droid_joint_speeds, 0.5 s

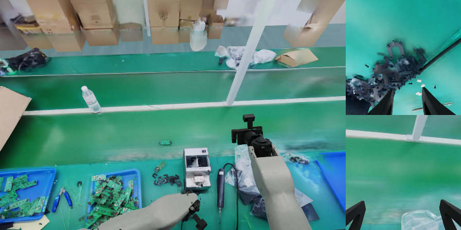R joints 5 -9 0 97 -1 -41 1, 598 -291 261, 78 -6 -63, 2 -99 13, 89. L joints 15 26 -73 -89 -63 14 70, 285 -3 55, 0 2 -100, -63 78 1, 34. Torso joints -65. Base. Camera 163 63 979, 60 -2 -80, -2 -100 0

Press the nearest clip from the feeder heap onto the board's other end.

[0.00, 0.00, 0.00, 0.00, 0.00, 0.00, 0.00, 0.01, -0.07, -0.18, 0.05, 0.12, 0.00, 0.27, 0.01, 0.62, 0.000, 0.000, 0.000, 0.000]
